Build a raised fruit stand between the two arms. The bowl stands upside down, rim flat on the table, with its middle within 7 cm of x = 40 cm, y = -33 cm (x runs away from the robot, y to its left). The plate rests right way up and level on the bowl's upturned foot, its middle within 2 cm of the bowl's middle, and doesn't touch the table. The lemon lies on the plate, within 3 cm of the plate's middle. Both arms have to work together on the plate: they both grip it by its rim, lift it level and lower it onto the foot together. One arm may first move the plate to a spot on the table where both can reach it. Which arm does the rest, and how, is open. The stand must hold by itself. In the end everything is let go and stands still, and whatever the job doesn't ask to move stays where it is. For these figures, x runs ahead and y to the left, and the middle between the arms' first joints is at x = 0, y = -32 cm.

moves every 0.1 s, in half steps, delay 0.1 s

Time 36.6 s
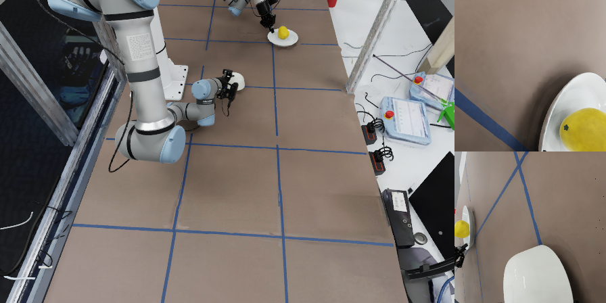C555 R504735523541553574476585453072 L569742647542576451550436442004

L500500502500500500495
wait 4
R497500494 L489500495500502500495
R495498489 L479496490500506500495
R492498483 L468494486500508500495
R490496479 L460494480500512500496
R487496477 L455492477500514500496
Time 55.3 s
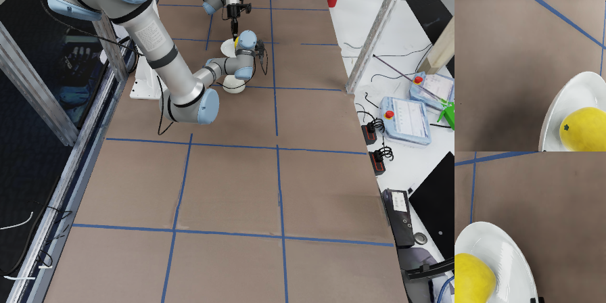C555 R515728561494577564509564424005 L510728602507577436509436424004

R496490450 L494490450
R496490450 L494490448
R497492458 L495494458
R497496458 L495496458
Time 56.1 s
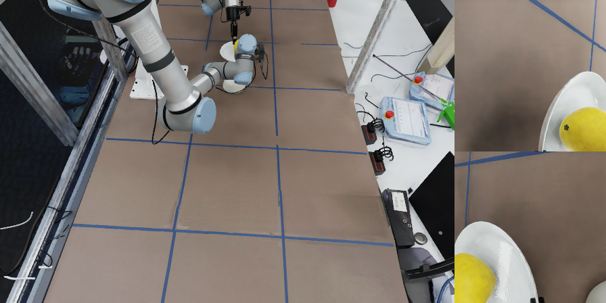C555 R514726551494577564509564424005 L509726591507577436508436424004

R496502448 L494502448
R496502448 L494502448
R495502452 L495502452
R495502452 L495502452
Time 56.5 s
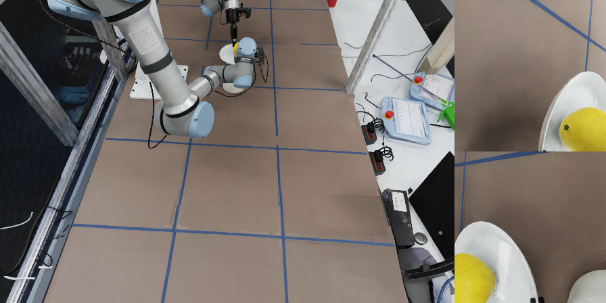C555 R513726545494577564509564424005 L508726585507577436508436424004

R495502452 L495502452
R497502452 L494502450
R496502450 L494502450
R496502450 L494502448
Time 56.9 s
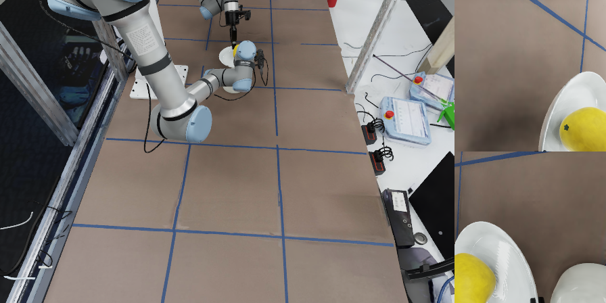C555 R513726540494577564509564424005 L508726580507577436508436424004

R496502450 L494502448
R496502448 L494502448
R497502454 L495502452
R497500452 L495502452
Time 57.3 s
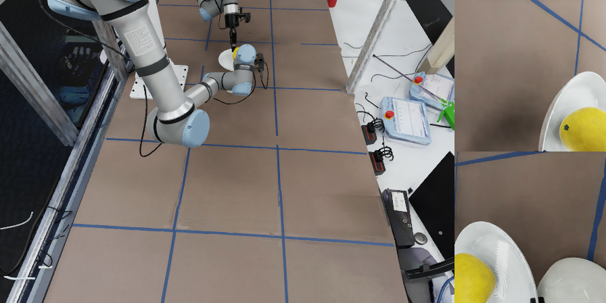C555 R512726534494577564509564424005 L507726574507577436509436424004

R495500452 L495502452
R495500452 L494502450
R494502450 L494504450
R496502450 L494504448
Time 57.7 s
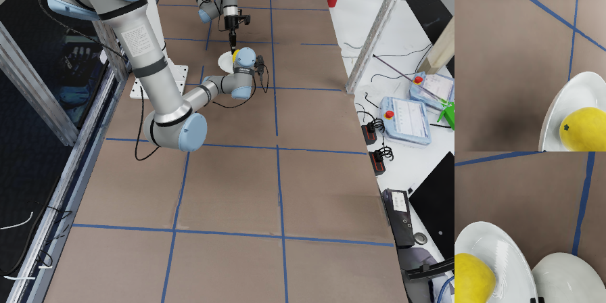C555 R512726528494577564509564424005 L507725568507577436508436424004

R496502450 L494504448
R496502450 L494504448
R497502454 L493504453
R495504456 L493506457
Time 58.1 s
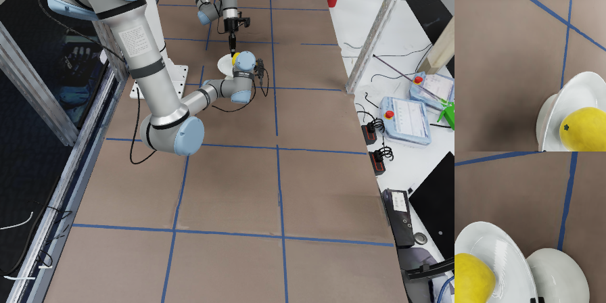C555 R511726522494577564509564424005 L506726562507577436508436424004

R495506460 L493508459
R496506462 L494508462
R498508466 L496510464
R498508468 L496510468
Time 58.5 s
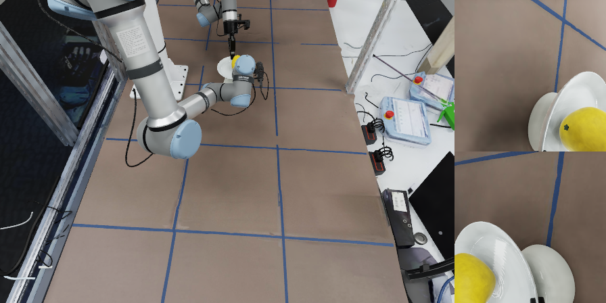C555 R511727518494577564509564424005 L506726558507577436508436424004

R499508472 L497510470
R497506474 L495510474
R497506476 L495508476
R497506478 L496508478
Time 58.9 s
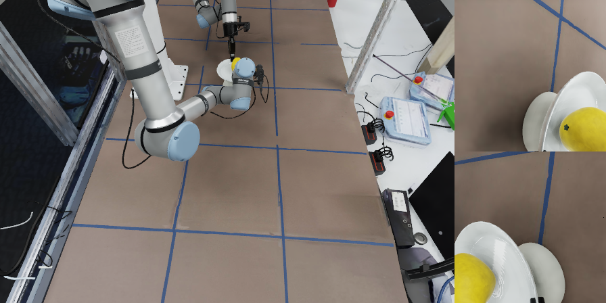C555 R510727514494577564509564424005 L505727554507577436508436424004

R498506480 L496508480
R498504482 L496508482
R498506486 L496510486
R501508490 L497512488
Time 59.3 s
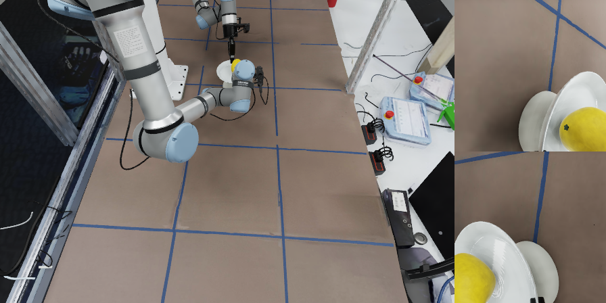C555 R510728512494577564509564424005 L505727552507576436508436424004

R501510492 L499512492
R501510494 L499514494
R500512496 L497514494
R500512496 L498514496
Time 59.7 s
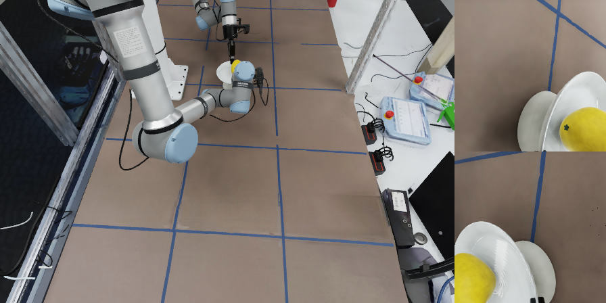C555 R510728511494577564509564424005 L505728551507576436508436424004

R500514496 L498514496
R500514496 L498514496
R500514496 L498514496
R500514496 L498514496
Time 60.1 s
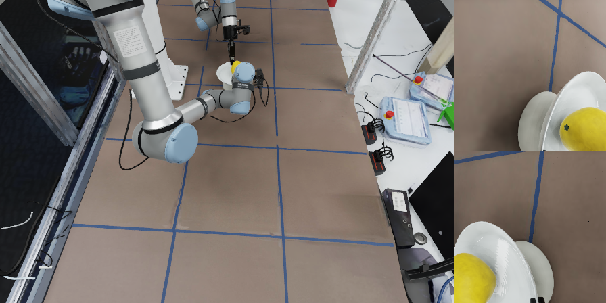C555 R510729511494577564509564424005 L505729551507576436508435424004

R500514496 L498514496
R498514498 L496514496
R498514498 L496514496
R498514498 L496512496
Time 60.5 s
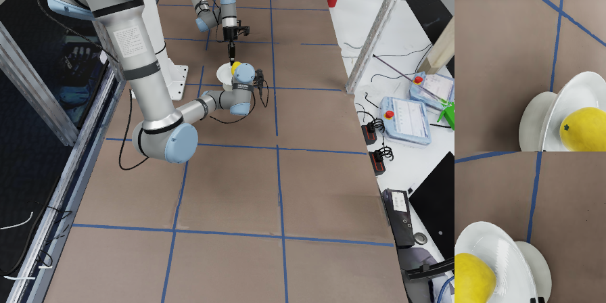C555 R510730510494577564509564424005 L505730550507576436508435424004

R500512498 L498510498
R500510498 L498508498
R500508498 L498508498
R500506500 L498506498
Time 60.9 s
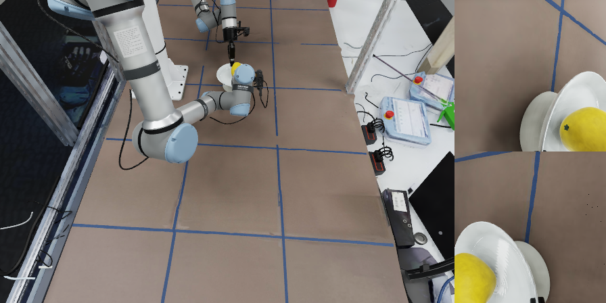C555 R510731510494577564509564424005 L505731550507576436508436424004

R500506500 L498504498
R500504500 L498504500
hold
hold
